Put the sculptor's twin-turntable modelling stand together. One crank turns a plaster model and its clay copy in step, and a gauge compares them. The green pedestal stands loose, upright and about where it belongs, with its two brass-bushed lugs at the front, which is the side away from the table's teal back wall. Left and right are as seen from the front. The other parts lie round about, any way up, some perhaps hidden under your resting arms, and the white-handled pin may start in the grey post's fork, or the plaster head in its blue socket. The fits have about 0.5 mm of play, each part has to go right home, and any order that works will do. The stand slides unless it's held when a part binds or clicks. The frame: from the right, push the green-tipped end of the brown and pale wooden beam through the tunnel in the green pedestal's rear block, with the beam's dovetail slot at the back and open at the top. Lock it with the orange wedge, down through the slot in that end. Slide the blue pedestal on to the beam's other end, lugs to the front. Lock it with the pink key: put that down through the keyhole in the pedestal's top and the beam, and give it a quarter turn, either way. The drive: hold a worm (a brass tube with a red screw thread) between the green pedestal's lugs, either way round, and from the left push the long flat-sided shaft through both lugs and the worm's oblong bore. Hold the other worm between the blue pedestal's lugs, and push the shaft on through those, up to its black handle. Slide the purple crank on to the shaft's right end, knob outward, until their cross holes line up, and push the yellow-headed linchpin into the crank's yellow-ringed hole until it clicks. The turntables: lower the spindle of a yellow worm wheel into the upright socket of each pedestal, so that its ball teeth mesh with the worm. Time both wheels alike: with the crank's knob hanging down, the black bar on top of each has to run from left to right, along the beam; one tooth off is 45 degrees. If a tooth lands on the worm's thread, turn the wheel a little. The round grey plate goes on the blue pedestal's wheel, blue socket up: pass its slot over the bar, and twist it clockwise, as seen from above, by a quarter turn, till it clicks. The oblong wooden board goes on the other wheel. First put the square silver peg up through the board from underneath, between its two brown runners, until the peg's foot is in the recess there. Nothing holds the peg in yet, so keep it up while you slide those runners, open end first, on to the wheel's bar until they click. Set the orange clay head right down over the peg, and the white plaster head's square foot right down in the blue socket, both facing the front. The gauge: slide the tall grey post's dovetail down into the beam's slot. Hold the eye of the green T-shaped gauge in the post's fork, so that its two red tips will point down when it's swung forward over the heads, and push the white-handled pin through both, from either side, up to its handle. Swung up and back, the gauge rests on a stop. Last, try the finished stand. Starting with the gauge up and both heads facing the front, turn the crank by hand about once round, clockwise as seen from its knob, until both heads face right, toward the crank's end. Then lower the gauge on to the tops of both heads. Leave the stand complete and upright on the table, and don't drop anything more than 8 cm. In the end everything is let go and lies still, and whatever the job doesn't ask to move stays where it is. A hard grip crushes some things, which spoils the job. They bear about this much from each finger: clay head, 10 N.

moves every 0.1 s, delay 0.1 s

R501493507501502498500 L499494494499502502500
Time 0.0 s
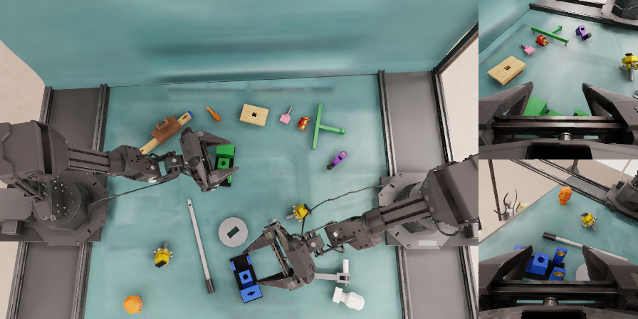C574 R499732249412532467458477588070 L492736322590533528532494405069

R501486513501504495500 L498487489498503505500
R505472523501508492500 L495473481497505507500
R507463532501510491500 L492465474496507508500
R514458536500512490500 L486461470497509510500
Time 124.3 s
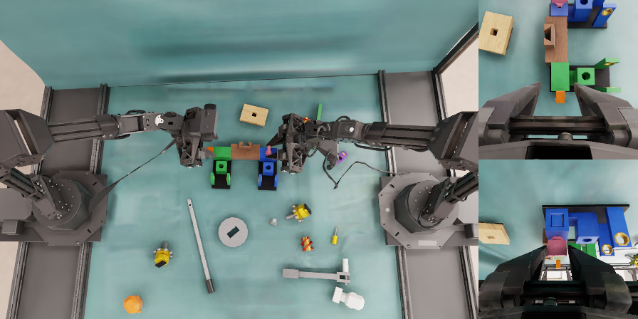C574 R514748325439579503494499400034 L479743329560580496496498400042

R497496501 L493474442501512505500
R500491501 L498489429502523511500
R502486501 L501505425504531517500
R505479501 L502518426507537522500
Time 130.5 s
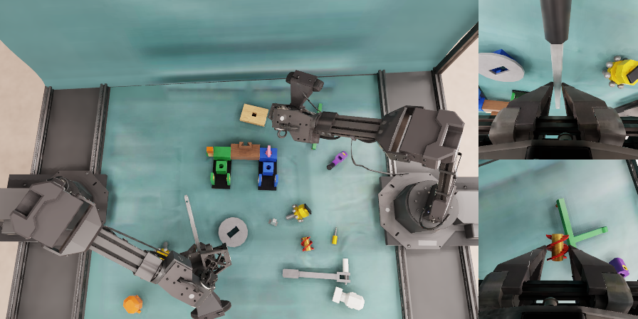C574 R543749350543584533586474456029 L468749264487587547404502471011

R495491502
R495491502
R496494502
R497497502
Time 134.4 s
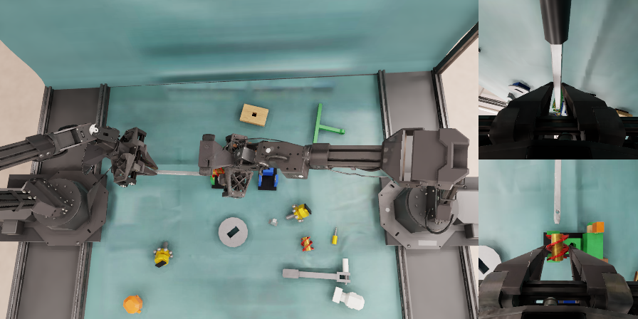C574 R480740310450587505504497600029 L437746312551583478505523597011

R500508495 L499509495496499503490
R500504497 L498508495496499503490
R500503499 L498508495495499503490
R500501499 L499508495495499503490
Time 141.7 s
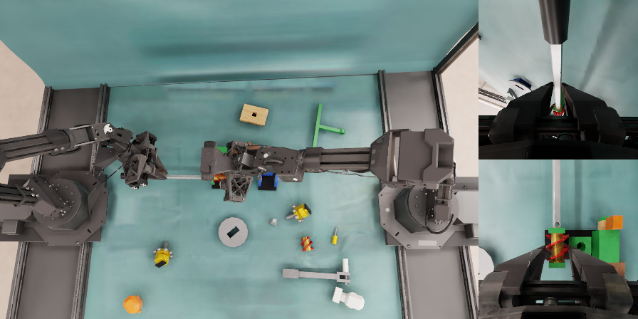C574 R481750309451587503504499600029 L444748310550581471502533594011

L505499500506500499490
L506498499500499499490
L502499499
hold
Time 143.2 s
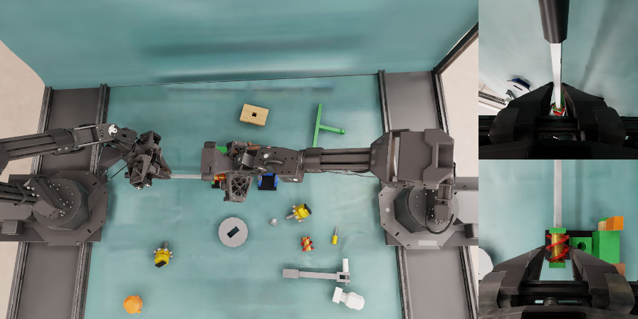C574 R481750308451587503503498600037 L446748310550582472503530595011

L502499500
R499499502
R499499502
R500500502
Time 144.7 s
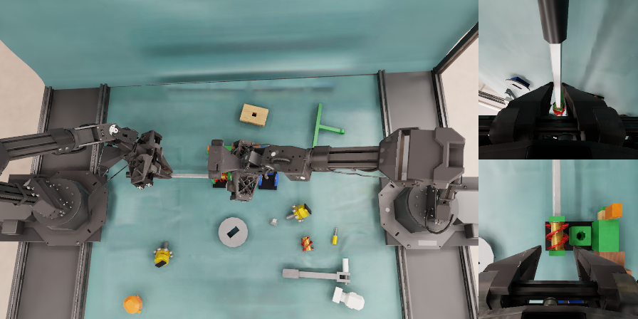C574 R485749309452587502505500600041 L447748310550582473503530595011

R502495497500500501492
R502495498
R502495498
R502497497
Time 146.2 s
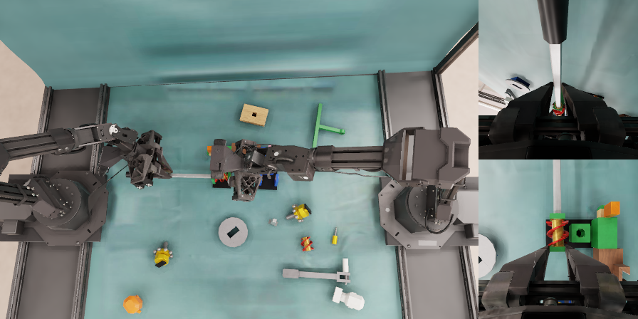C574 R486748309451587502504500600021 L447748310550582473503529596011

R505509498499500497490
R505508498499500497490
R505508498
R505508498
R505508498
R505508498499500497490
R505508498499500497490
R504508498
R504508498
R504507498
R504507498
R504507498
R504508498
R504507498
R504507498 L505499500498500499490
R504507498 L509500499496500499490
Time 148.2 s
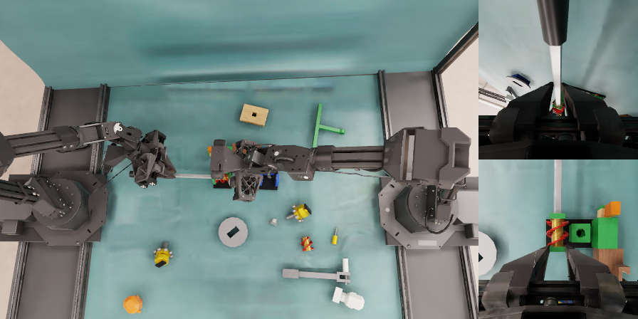C574 R487748309452588502504500600021 L450748310551581471504532595011

R503507499 L509501499
R503507499 L510501499
R503507499 L511500499
R503507499 L510501499
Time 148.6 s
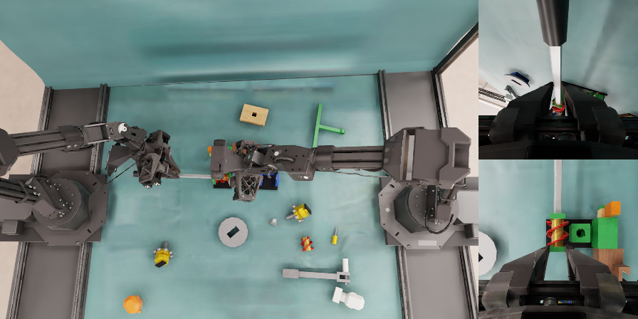C574 R487748309452588502504500600021 L453748310551581471504531595011

R503507499 L508501499
R503507499 L505501499
R503507499 L503501500
R503507499 L502501499
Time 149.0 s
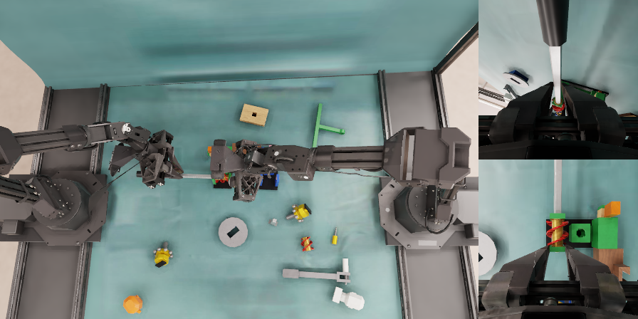C574 R487748309452588502504500600021 L454748310551581471504532595011

R503507499 L502501499
R503507499
R503507499
R503507499
R503507499
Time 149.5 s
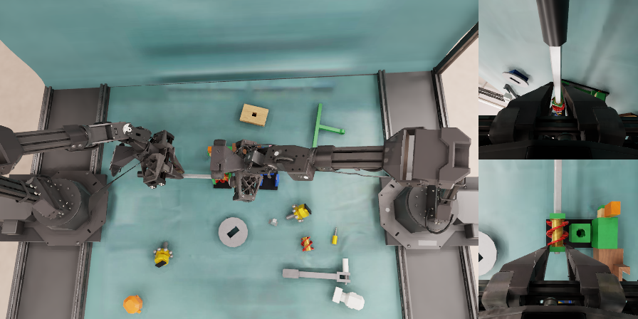C574 R487748309452588502504500600021 L455748310551581471504532595011

R503507499
R503507499
R503507499
R503507499
R503507499
R503507499 L502499500500500499490
R503507499 L504498500500499498490
R502507499 L510498499
R503507499 L515498499
R502507499 L512498499
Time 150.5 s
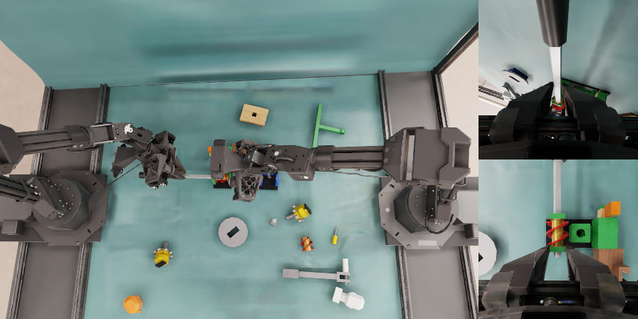C574 R487748309452588502504500600021 L457748310552581471503532595011

R503507499 L511499500
R502507499 L511499500
R502507499 L512498500
R502507499 L508498500
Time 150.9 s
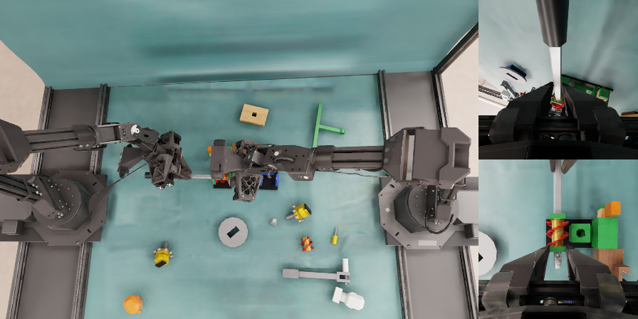C574 R487748309452588502504500600021 L461748309552580471503532595011

R502507499 L507498500
R502507499 L509498500
R502507499 L510499500
R503507499 L510499500
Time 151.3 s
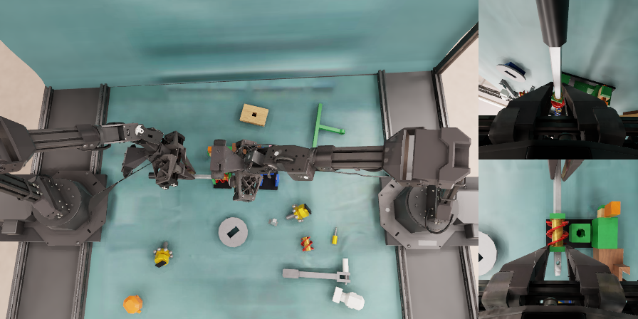C574 R487748309452588502504500600021 L463748309552580471503532595011

R503507499 L507498500
R503507499 L503498500
R502507499
R502507499 L501498500
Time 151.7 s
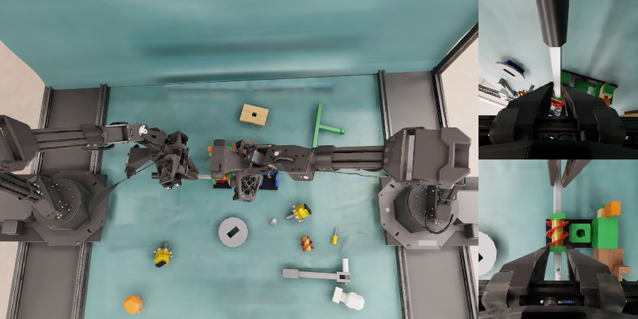C574 R487748309452588502504500600021 L465748309552581471503532595011

R502507499 L501498500
R502507499 L501498500
R502507499
R503507499
R502507499
R503507499
R502507499
R502507499
R502507499
R501503499 L501499500500501499517
R500500500500500500490 L501499500500501499517
L500500500499500500513
L498502500
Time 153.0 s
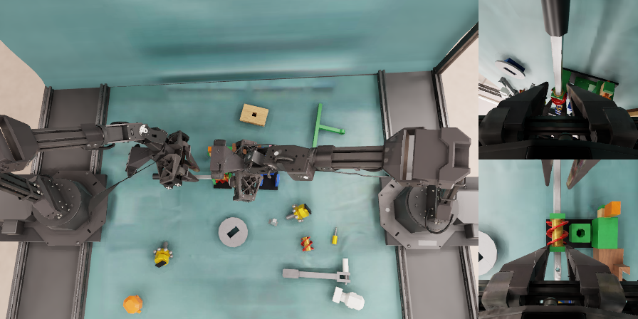C574 R487748309452588502504500600021 L466747309553580471504532595026

L494495503
L491488506
R500501500500500500518 L487482508507507498500
R500501500500500500517 L486480510513514495500
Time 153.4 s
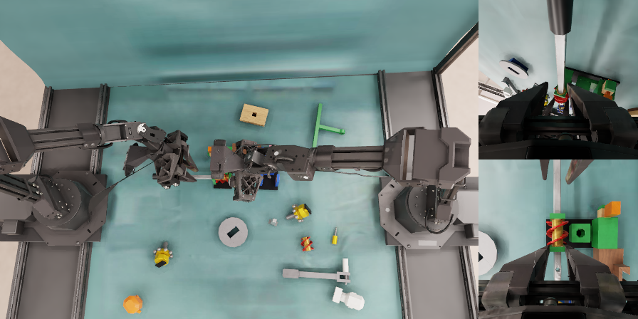C574 R487748309452588502504500600022 L464745309552580470506532595026

R500501500500500500514 L484483507523529491509
R497498501 L482488505530539488509
R500490501 L480491504534544487505
R503482501 L478493502535546487500
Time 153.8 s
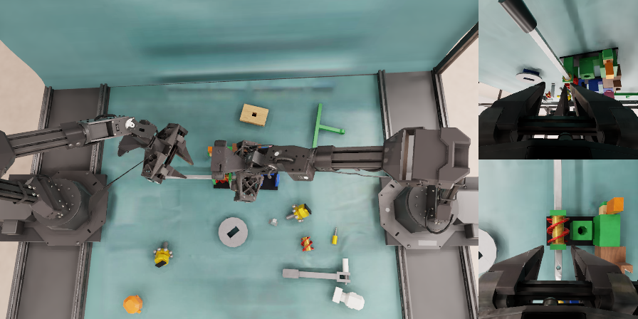C574 R488749308454589501504501600037 L459737311553581474553493585034

R508475496501496500500 L477496502535546488500
R512470492502492499500 L477498502535546489500
R522478476506476494518 L478501502535546490500
R531487461508462489518 L478503501535546490500
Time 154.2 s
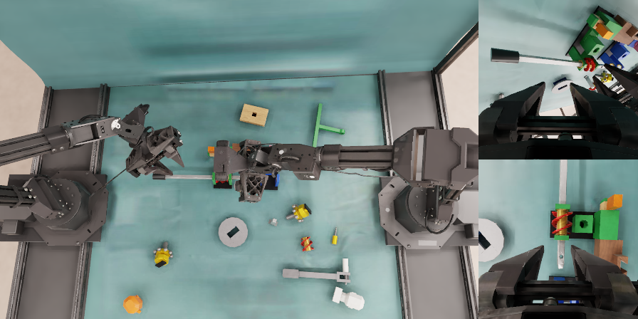C574 R492744306457590499497499600040 L454735312553582477583457536034

R541492449507451486511 L478507501534545491500
R546492446506447485500 L479508502534544492500
R552491449503445486500 L480511502533543493500
R555490452500443487500 L480513501533543493500
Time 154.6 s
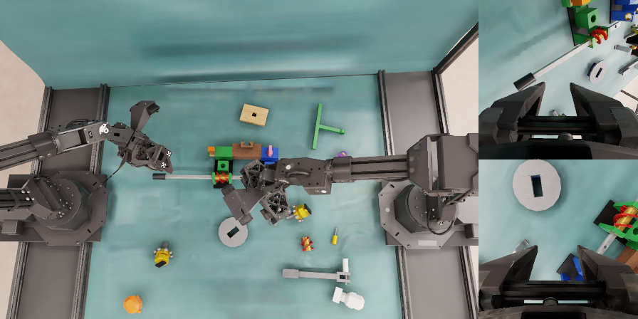C574 R508743286482597486432498574055 L447736312553583481570445455034

R557494456497443488500 L480514501532543494500
R559498459494443488500 L481514501532542494500
R551510467493453490500 L483513501528537496500
R543520474493462491500 L484512500524532497500
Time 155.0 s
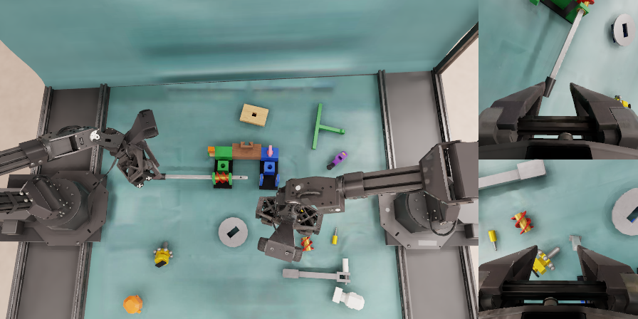C574 R525743273506598479402510520055 L442738312553584485531464412034

R532522483494473493500 L487511500519525498500
R527522488495480494500 L489510500515520499500
R516514493497489496500 L492508501508510500500
R508507497498496498500 L494507501502503501500
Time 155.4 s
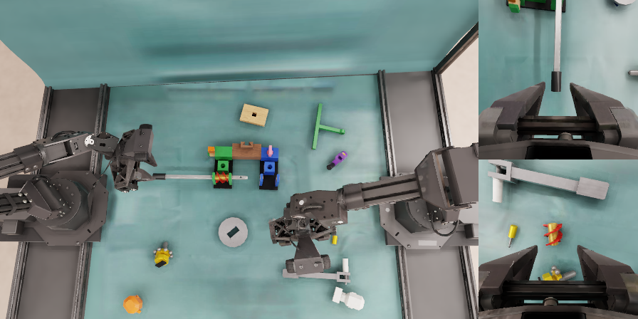C574 R535750266519596478402516486055 L439740311553584487499486401034

R504503499 L495506501
R504502499 L495506501
R502501500 L496506501
R502501500 L496505501
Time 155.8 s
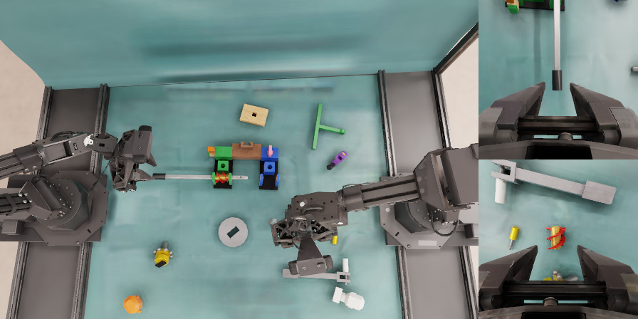C574 R536751266520595477403516484055 L439741312553584488497488401034

R502501500 L497505500
L498503500
L499502500
hold
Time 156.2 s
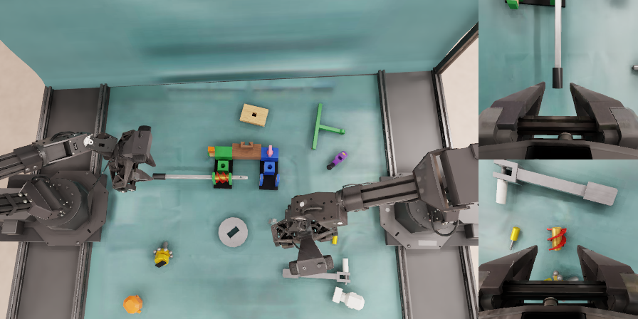C574 R537751265521595477403517483055 L438742312552585488498487401034

hold
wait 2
R501508499 L502509499499500499500
R503516498 L504518499497500499500
R504520498 L505522499497499499500
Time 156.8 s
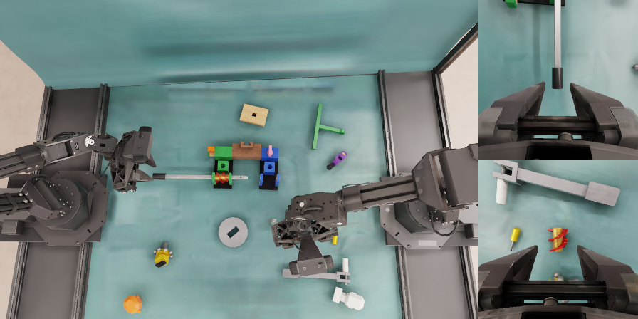C574 R537754265521595477403518483055 L439745311552584486496486401034

R504520497 L506520498498498499500
R502512497501500501485 L504513498499498500492
R501506498501500501485 L502505497499499500492
R500502498501499501491 L501501497499501500495
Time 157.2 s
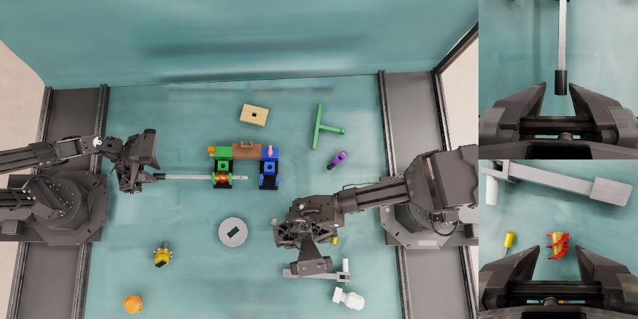C574 R538758265521595477403517484045 L440749312553584486500484401030

L501501497
L501500497
L501499498
L501499498
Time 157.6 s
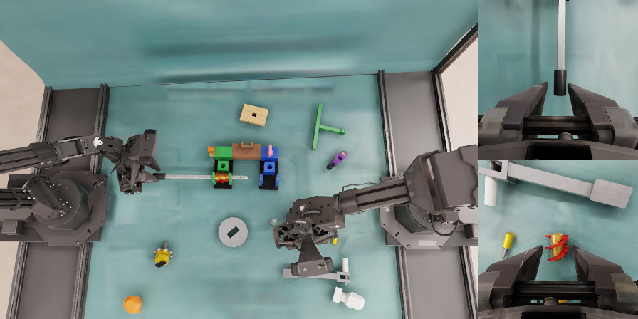C574 R538759265520595478403517483040 L440750311553584486499484401027

hold
hold
R500499500500501500469 L500500500500500500485
R501500500500501500469 L500500500500500500485
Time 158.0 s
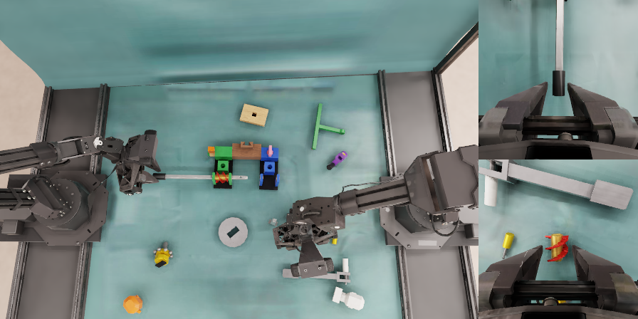C574 R538759265520595478403517483035 L440750311553584485499483401024

R501500500500500500481 L500500500500500500492
R501500500500500500481
R501500500500500500481
hold
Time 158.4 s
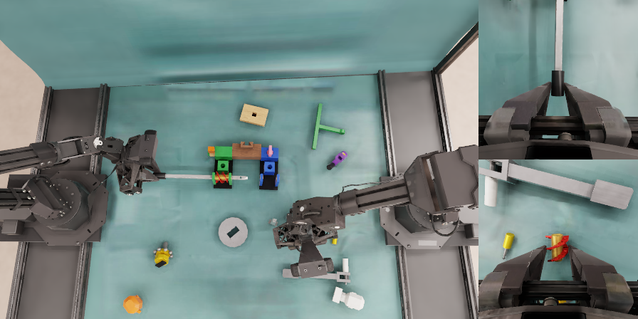C574 R538759265520595478403517483030 L440750311553584485499483401017

R500491500 L500500500500500500506
R500484500
R499479500
R497480500
R494481499
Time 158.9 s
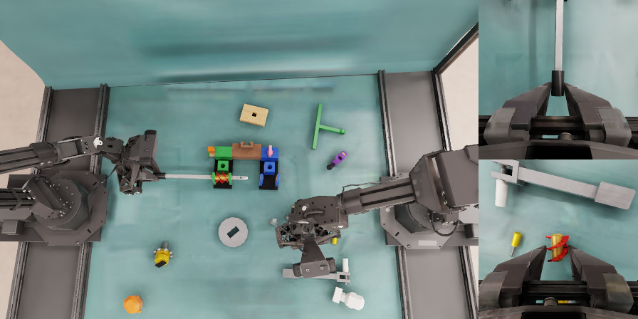C574 R540755265522595478403519483030 L440750311553584485499483401017

R493483499
R493484499
R493485499
R493485499
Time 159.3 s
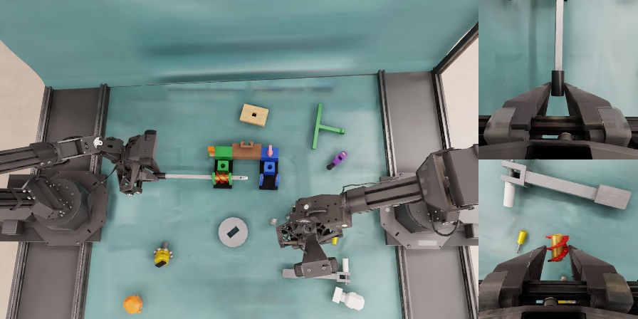C574 R540752265523595478403519483030 L440750311553584485499483401017

R493485499
R493487499
R493490499
R493493499
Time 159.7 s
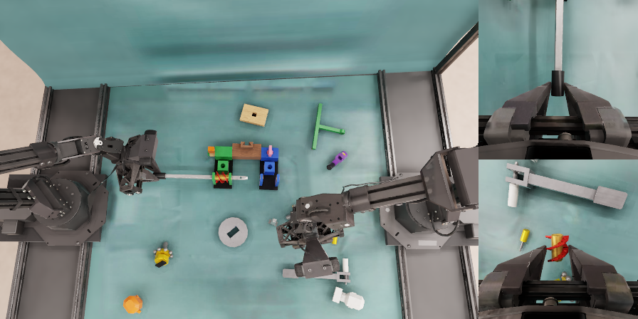C574 R540749265523595478403519483030 L440750311553584485499483401017

R493494499
R493493499
R495495500
R497497500
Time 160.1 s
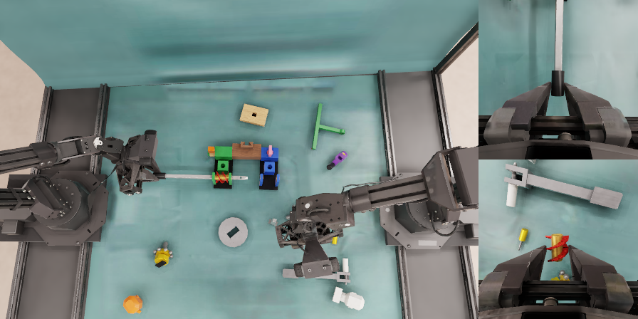C574 R539748265521595478403518483030 L440750311553584485499483401017

R498498500
hold
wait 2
R494492509504510501490 L501499500
R488484517509520501490 L501498500
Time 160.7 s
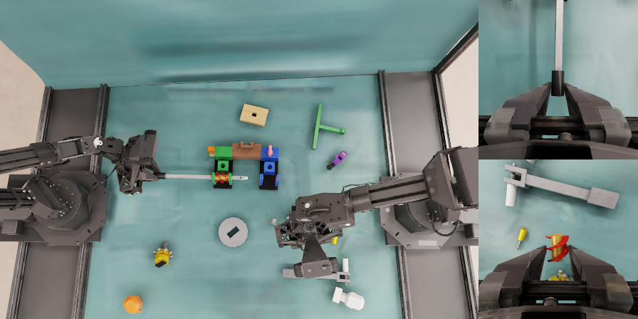C574 R538747265520596478403517485030 L440750311553584485499483401017

R479482531514536504490 L501498500500500501500
R473485542518547506490 L501497501501500502500
R469488550518554509490 L502496501
R467490553517556511490 L502496502
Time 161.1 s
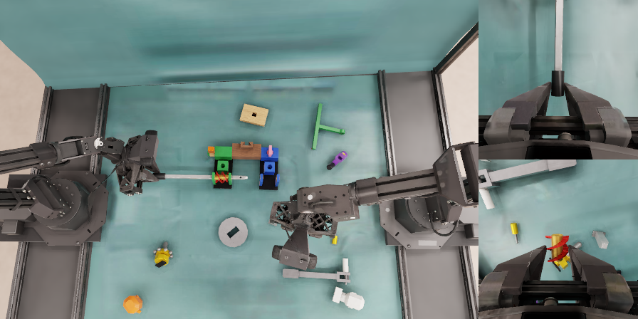C574 R531741277507599491410510542030 L440750311551585485499483401017

R468490554514556515490 L502495502501501501500
R468488554513556517490 L502495502
R471489550510551518490 L503496502
R474492546507546518490 L503497502
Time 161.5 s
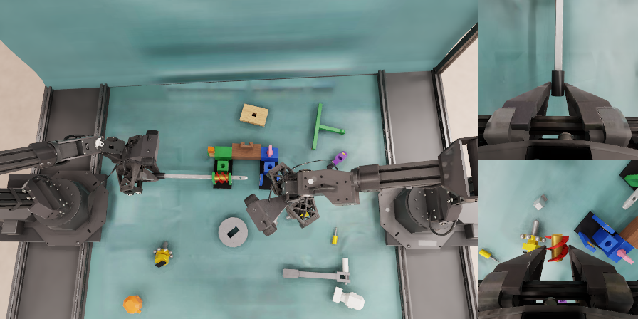C574 R521738295489599508461488591030 L440749311550586485499483401017

R479498537505535516490 L503497501
R483504531503527513490 L503497501
R489509520502517509490 L503497501
R495514513501510505490 L503497502
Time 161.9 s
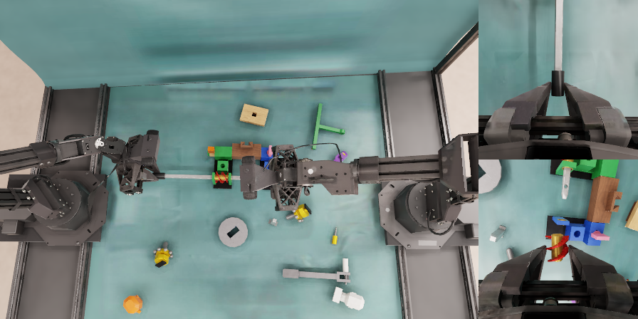C574 R515736305477596517497482598030 L440749311549586485499484401017

R500518508501504501490 L502498501
R502520505 L501498501
R502516504 L501498501
R503511504
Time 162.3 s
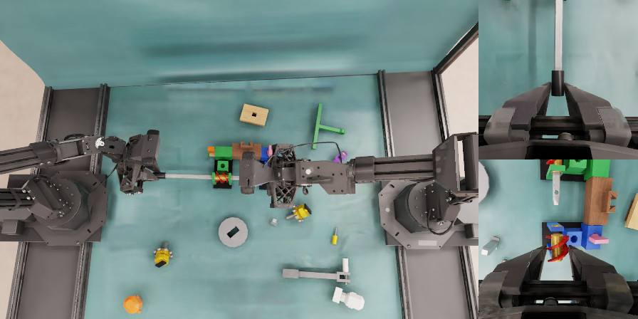C574 R514740307475595519503481598030 L440748311550585485498484401017

R503507504
R503507504
R503507504
R503507504
R502505502
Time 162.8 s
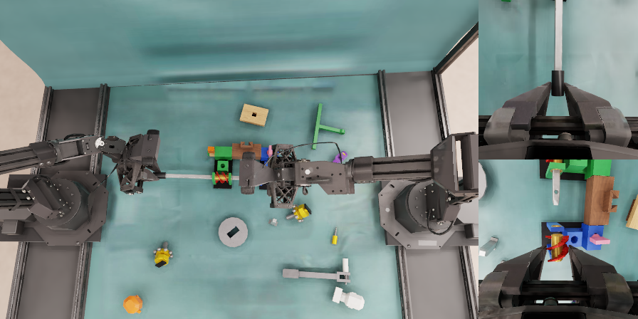C574 R514741307475595519503481598030 L440748311550585485498484401017

R501503501
hold
hold
hold
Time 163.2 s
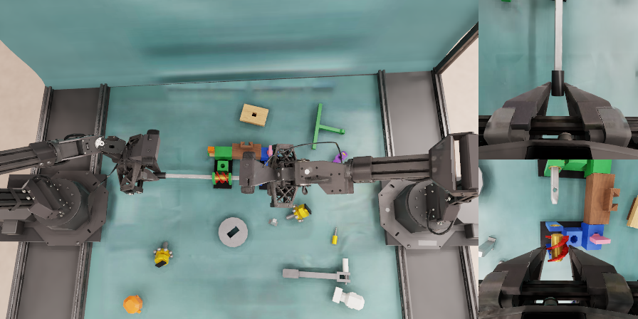C574 R514742307476595519503481598030 L440748311550585485498484401017

hold
R500501501500501498490
R501502501500501496490
R501503501501501495490
R498501502501500496490
R498503501
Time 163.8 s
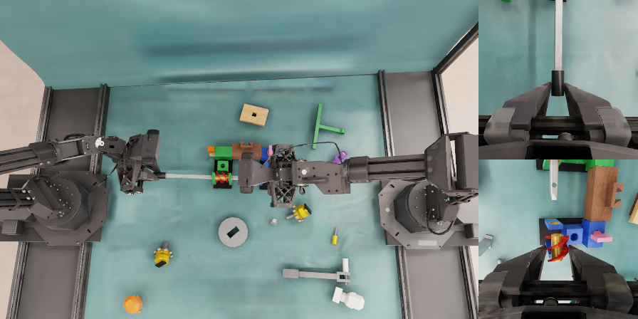C574 R516744308481596520504480598030 L440748311550585485498484401017

R498504500
R497504500
R497504499500500499490
R497504500
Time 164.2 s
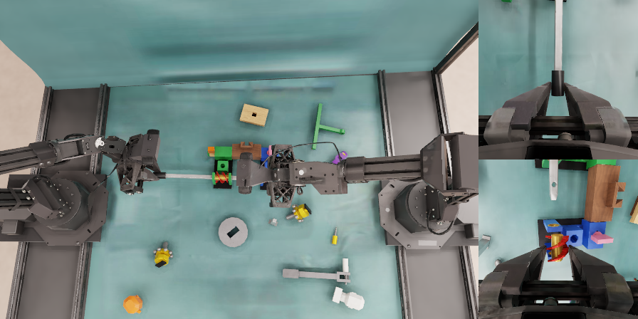C574 R515745308482596520503480598030 L440748311550585485498484401017

R497503500
R496500500500500501490
R496500499
R497499499500500502490
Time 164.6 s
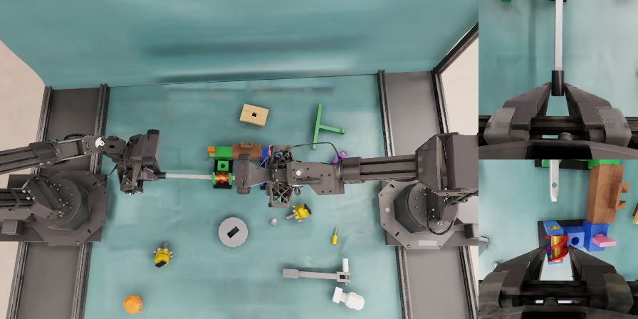C574 R515747308483596520503480598030 L440748311550585485498484401017

R498500499500499502490
R499500499500499502490
R499500499500500503490
hold
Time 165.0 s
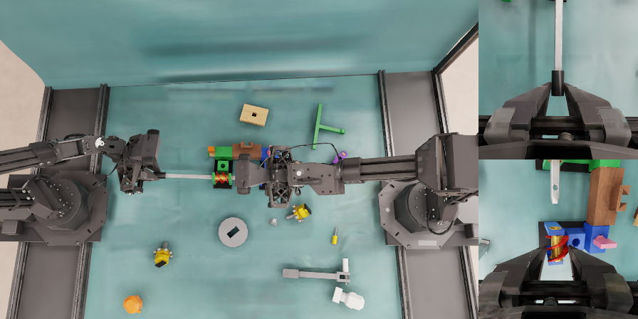C574 R515747308482596520504480598030 L440748311550585485498484401017

R499498500
R500499500501499503490
R500500500501499503490
R500502499
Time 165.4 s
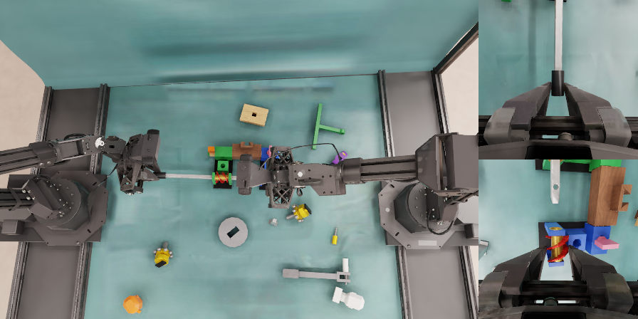C574 R515749308480596520504480598030 L440748311550585485498484401017

R500503500
R500503500
hold
hold
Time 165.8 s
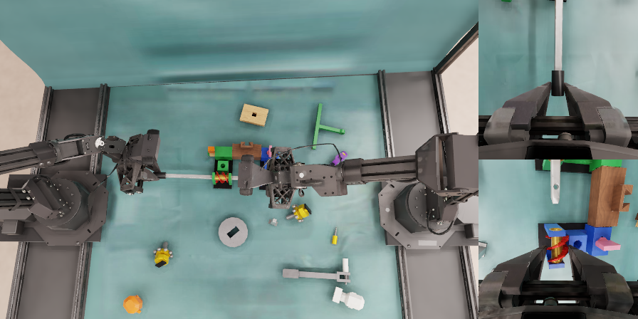C574 R515749308478595521504479598030 L440748311550585485498484401017

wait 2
R500501498 L503501501
R500501498501501501490 L507500501
R501501498 L511500501
R501501497 L513501500
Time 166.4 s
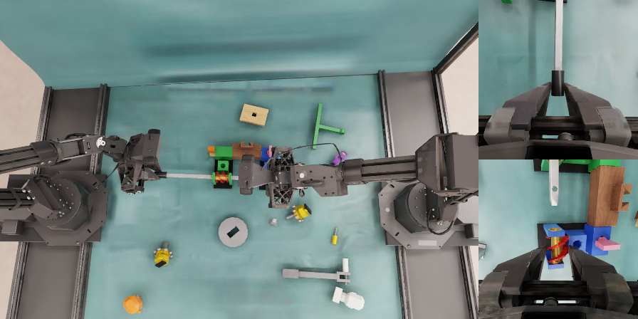C574 R515750309478595522506479598030 L441748311550585485498484401017

R500500497 L512501499
R501500498 L508501499
R501500498 L508500499
R500499498 L508500499
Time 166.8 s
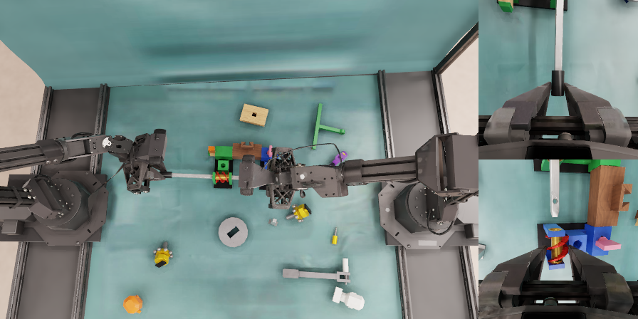C574 R515750308477595522505479598030 L445748311550585486499484401017

L509500499
L509501498
L507501499
L504501499
